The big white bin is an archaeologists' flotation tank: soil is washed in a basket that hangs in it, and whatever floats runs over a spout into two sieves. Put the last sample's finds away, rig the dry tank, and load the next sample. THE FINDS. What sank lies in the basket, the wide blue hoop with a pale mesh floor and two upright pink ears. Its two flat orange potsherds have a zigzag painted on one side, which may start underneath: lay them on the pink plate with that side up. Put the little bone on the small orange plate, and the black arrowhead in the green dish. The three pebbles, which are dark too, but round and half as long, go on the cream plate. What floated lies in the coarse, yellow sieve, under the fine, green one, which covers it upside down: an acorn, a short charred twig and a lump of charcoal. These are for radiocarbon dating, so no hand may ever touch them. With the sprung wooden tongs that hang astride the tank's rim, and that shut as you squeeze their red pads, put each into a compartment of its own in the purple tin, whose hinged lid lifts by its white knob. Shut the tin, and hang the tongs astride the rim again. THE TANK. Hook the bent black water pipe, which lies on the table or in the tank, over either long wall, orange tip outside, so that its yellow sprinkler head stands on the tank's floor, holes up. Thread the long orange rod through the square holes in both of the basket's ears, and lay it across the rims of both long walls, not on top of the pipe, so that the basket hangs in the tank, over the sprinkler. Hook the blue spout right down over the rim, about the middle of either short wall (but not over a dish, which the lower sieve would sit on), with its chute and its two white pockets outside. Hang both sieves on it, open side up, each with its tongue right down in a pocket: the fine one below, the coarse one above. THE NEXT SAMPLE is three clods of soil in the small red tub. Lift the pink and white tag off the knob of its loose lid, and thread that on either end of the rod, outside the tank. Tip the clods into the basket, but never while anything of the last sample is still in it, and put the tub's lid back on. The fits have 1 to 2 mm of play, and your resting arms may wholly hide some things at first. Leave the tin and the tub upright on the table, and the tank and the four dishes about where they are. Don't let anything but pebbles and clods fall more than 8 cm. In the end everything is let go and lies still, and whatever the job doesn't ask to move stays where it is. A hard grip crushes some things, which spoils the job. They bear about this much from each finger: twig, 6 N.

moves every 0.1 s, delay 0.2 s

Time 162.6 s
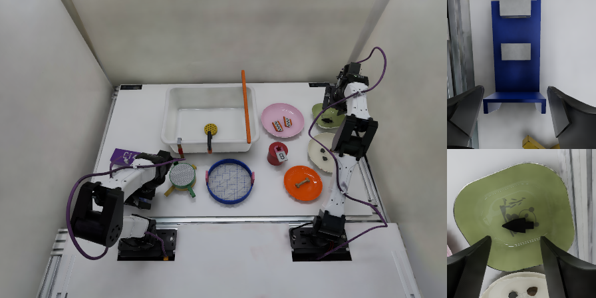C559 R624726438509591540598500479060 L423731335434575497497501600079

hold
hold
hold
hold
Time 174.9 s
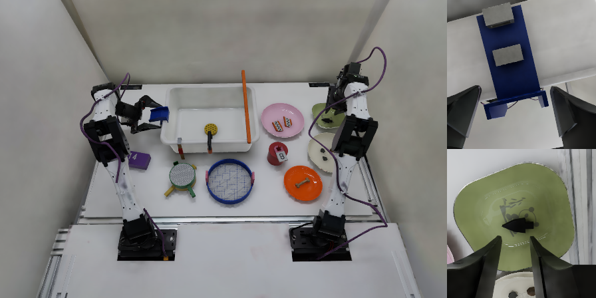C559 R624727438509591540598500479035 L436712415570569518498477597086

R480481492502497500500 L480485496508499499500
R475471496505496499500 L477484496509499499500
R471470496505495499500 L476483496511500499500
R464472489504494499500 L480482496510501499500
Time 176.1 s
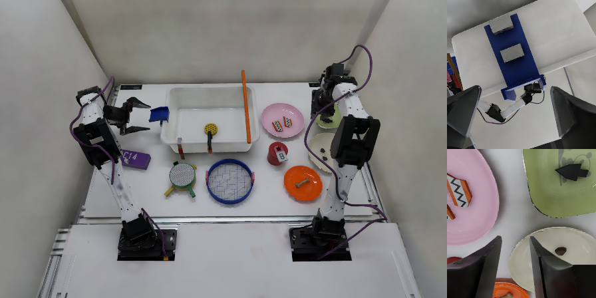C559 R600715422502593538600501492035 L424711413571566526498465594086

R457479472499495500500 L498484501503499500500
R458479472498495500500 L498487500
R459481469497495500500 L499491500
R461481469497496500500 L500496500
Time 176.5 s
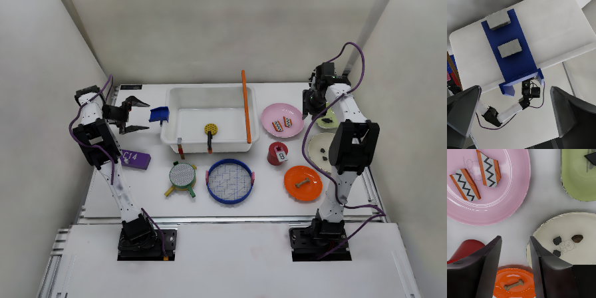C559 R588709416499592539600502498035 L424708413571565528498463593086

R462483468497496499500
R462483467496496499500 L500503500
R462483468496496499500 L500503500
R463483467496496499500 L500503500
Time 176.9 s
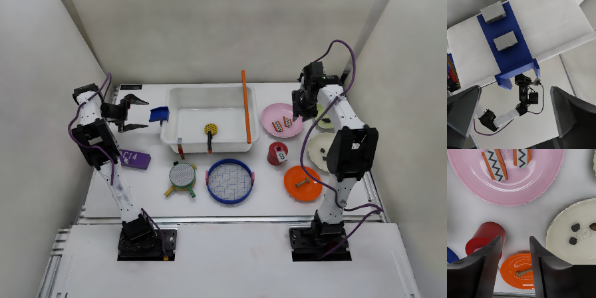C559 R576703409496592538600503505035 L424706413571564529497461592086

R464483467496496499500 L500503500
R464482468497496498500 L500503500
R464481468498497498500 L500503500
R464480470498497498500 L500503500
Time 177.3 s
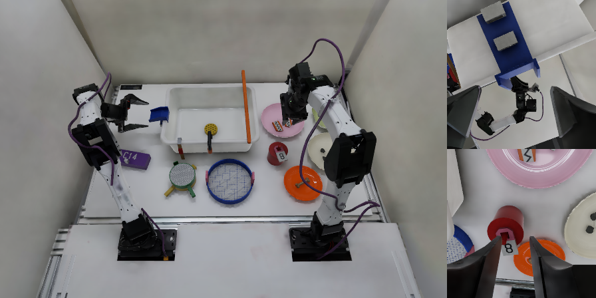C559 R564698401493593535599503511035 L424706413571564529497461592086

R465482471499497499500 L500503500
R465484473500497499500 L500503500
R465490472500497499500 L500503500
R464495472500497499500 L500503500
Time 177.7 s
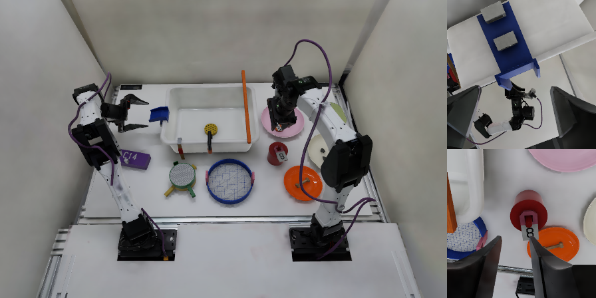C559 R552695392492594532598503517035 L424706413571564529497461592087

R473498478 L500503500
R474505477500498498500 L500502500
R474510476499498497500 L500502500
R469514473499497497500 L500502500
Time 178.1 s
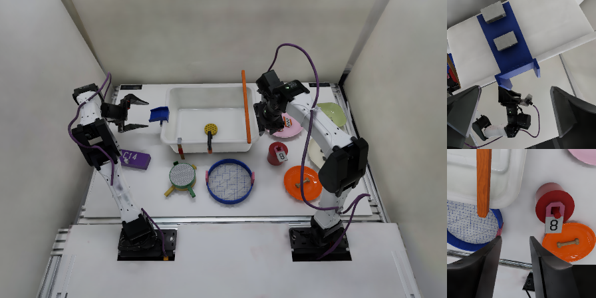C559 R540694385489594532597504523035 L424706413571564529497461592087

R463513474500496498500 L500502500
R463514476501497499500 L500502500
R464515478501497499500 L500502500
R464517478501497499500 L500502500
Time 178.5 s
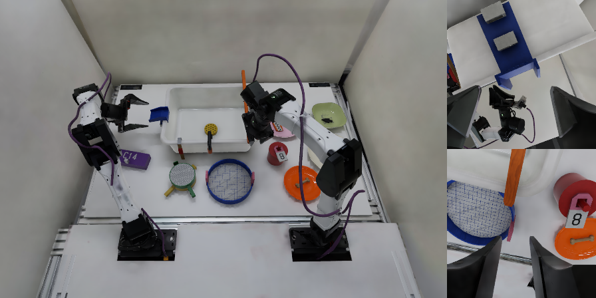C559 R530697376489595529596503528035 L424706413571564529497461592087

R463519478501497498500 L500502500
R462522478501497498500
R462525479500497497500 L500502500
R463527479500498496500
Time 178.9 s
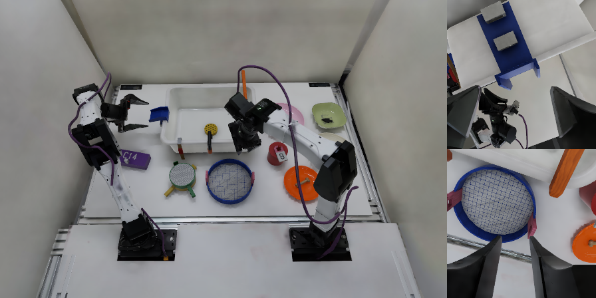C559 R519699368486595529594504534035 L424706413571564529497461592087

R463527479500498496500
R462525479500497497500
R460521480501497498500
R459517482502497499500
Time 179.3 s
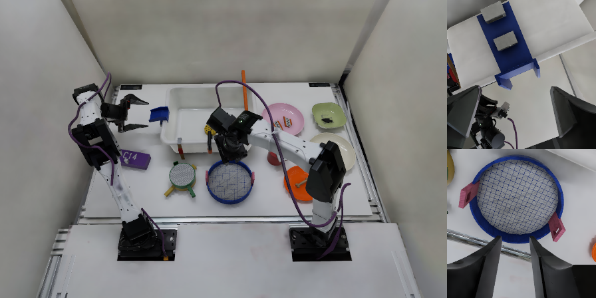C559 R508706360486595527592502539035 L424706413571564529497461592087

R457515482503497500500
R457515481503497500500
R458515481503497499500
R459516481503497499500
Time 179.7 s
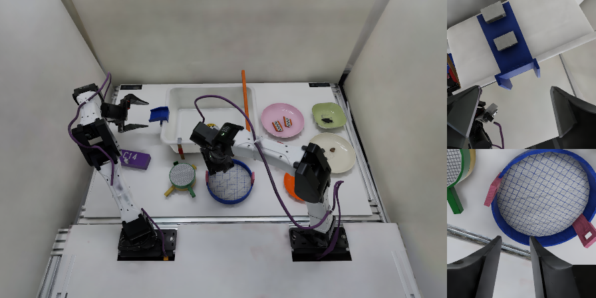C559 R497711352486596525590502544035 L424706413571564529497461592087

R463515483503497499500
R469514484503497499500
R474512487502498499500
R480509491502499499500
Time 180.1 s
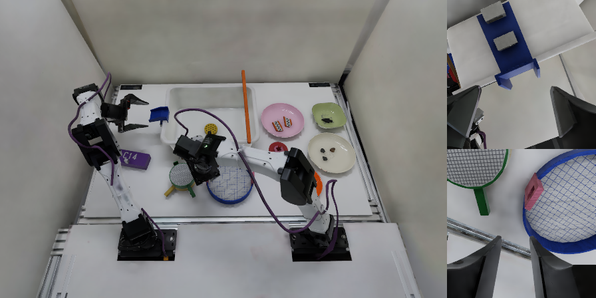C559 R485716345484596525587502549035 L424706413571564529497461592087

R483508493502499498500
R487508494502499498500
R489508493502499497500
R492509492502499496500
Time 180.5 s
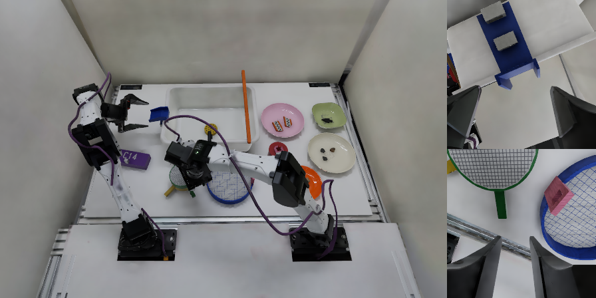C559 R478717343482595525586503551035 L424706413571564529497461592087

R492509493502499496500
R493509493502499496500
R494509493502500496500
R496508494502500496500
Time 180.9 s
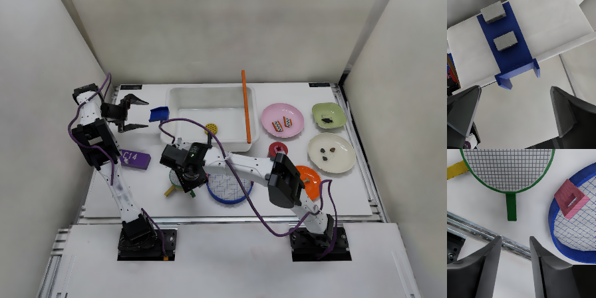C559 R475718341481595525585503552035 L424706413571564529497461592087

R498507496502500497500
R500506497502500497500
R501506498502500497500
R501506498502500497500
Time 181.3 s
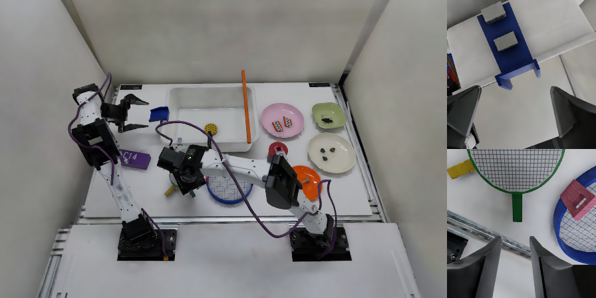C559 R474719340482595525585503553035 L424706413571564529497461592087

R501506498502500497500
R501506498501500497500
R501505498
R501503499
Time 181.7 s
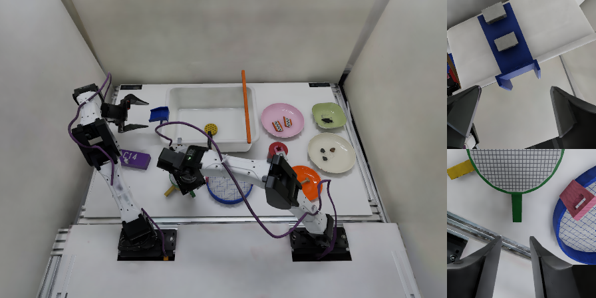C559 R474719340482595526585502553035 L424706413571564529497462592087

hold
R499497501
R499497500
hold
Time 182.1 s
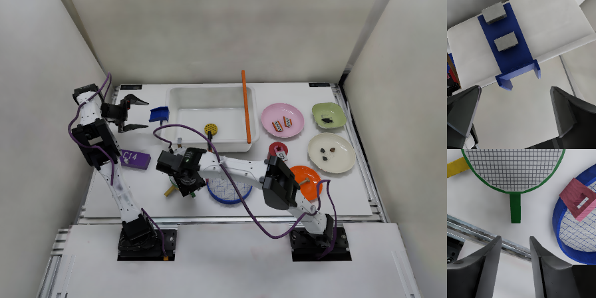C559 R474721339485595526585499553035 L424706413571564529497462592087

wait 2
R499510502
R498518504501500500500
R497524505
R498529505
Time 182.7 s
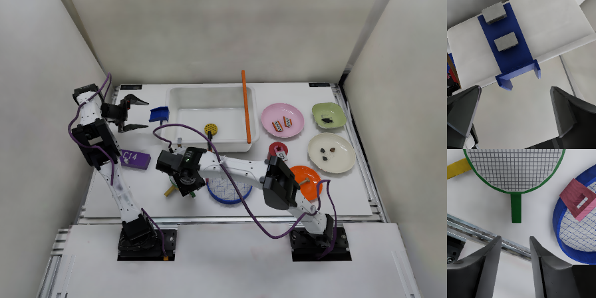C559 R474721339484595526585500553035 L424706413571564529497462592087

R498529505
R499526505
R499522506501500501500
R500520506
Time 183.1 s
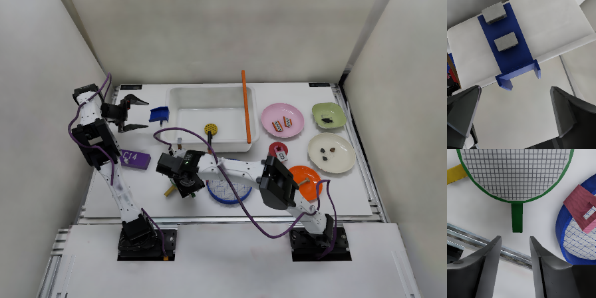C559 R473726340484595527585500553035 L424706413571564529497462592087

R500516505
R499513506
R500514506
R502517506
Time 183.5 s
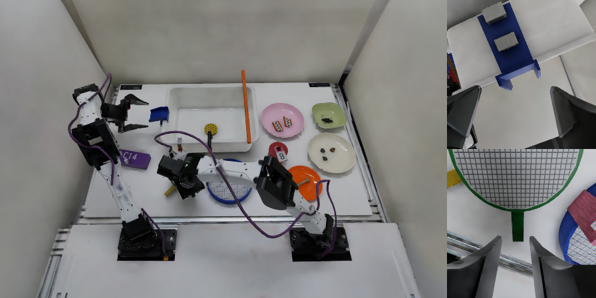C559 R472729340483595527585500553035 L424706413571564529497462592087

R503517505
R504515505
R504512505
R504511504
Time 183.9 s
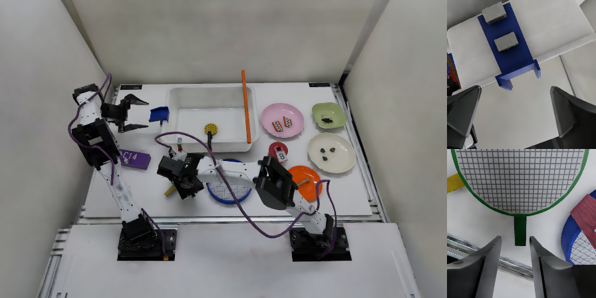C559 R471730340482595527585501553035 L424706413571564529497462592087

R505511504
R505511504
R504509504
R502505504
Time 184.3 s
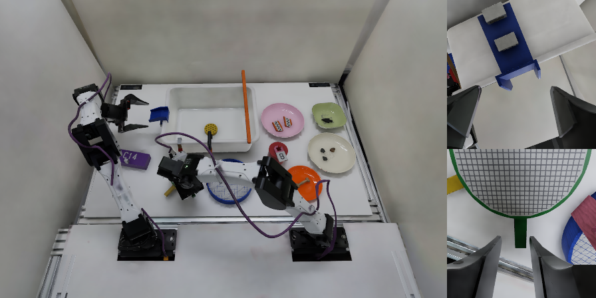C559 R471732340483595527585501553035 L424706413571564529497462592087

R500502503
R501501502
R502500502
hold
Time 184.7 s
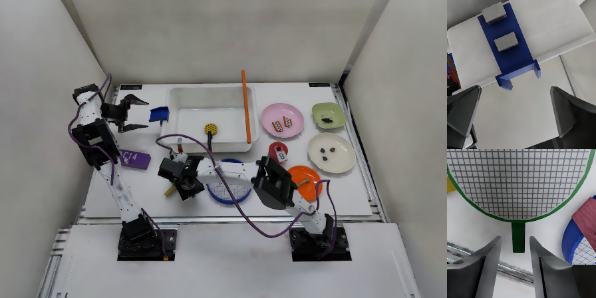C559 R472733341483595527585500553035 L424706413571564529497462592087

hold
hold
hold
hold
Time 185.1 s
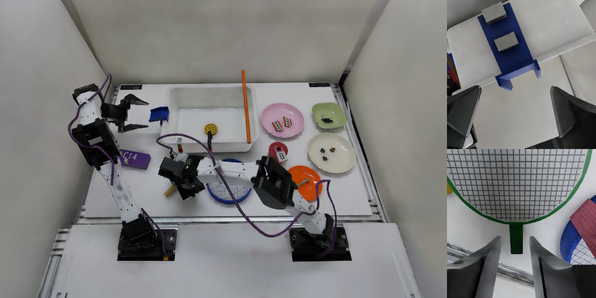C559 R472733341483595527585500553035 L424706413571564529497462592087

R500500499500500499466 L500500500500500500460
R500500499500501499466 L500500500500500500460
R500500499500501499479 L500500500500500500460
R500499499499500500487 L500500500500500500477
R500499499499501500487 L500500500500500500482
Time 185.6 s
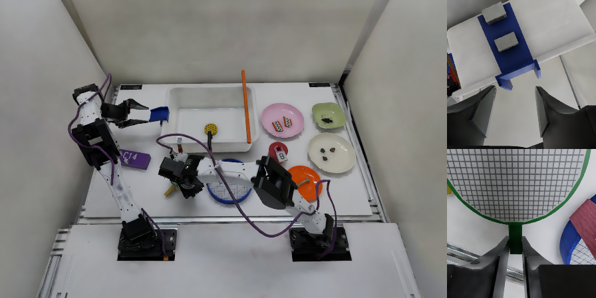C559 R472733341483595528585500553014 L424706413571564529497462592046

R500499499499501500487 L500500500500500500492
hold
hold
hold
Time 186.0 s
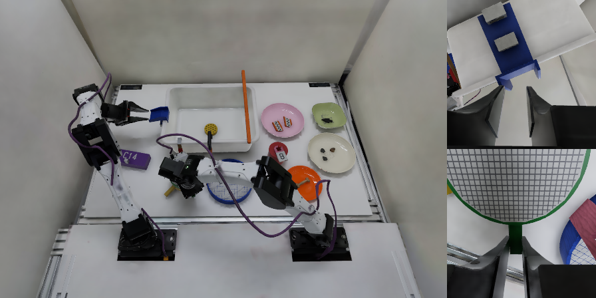C559 R472733341483595528585500553014 L424706413571564529497462592026

R500485499 L502493497500500499500
R501470499500499501490 L505487494501499497500
R498456496501499504490 L506481491501499496500
R493447495503499509490 L508474490502498496500
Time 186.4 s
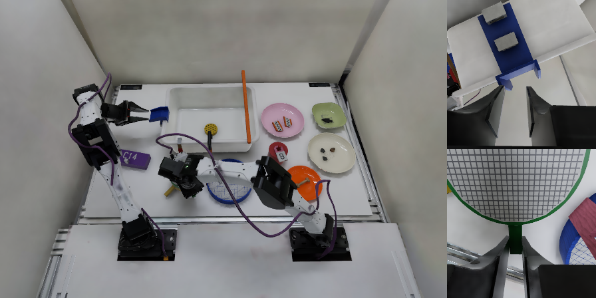C559 R473733341485595527585499553014 L424707413571564529497462592026

R491440493503499512490 L507466491504498497500
R488430493504500516490 L509458492506498497500
R484420491505500519490 L509454493508498496500
R482419489506499521490 L510455492507498495500
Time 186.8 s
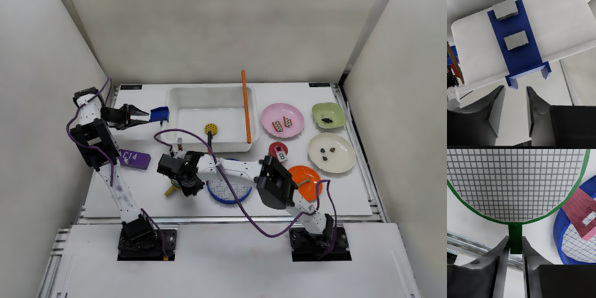C559 R474727341486595527585498552014 L425707410573563527494467594026

R482420487506499521490 L510459492506498495500
R484424486506499520490 L509461492506498495500
R484427488505499519490 L509462492505498495500
R485426493506498521490 L510458490505498494500
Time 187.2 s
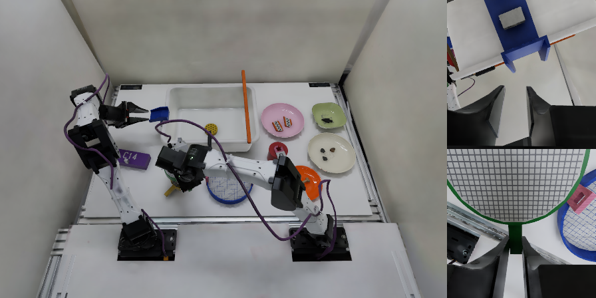C559 R471711339474592530585507552014 L426700408574561530492465593026

R486423497506498523490 L512453488506498493500
R487426510506496527490 L513452486505497493500
R484427522506493531490 L513452486505497492500
R484440521505493528490 L510460490505498494500
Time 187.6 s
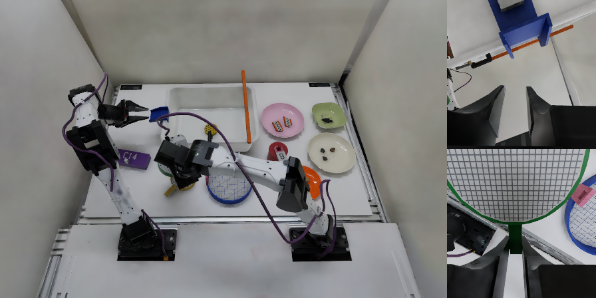C559 R468698337464588532584515553014 L428695406575558531489464593026

R486452531505492527490 L509463491505498494500
R484461534505489527490 L509465490504499494500
R484467526504489524490 L509467491504499494500
R482461529505487528490 L510463490504499494500
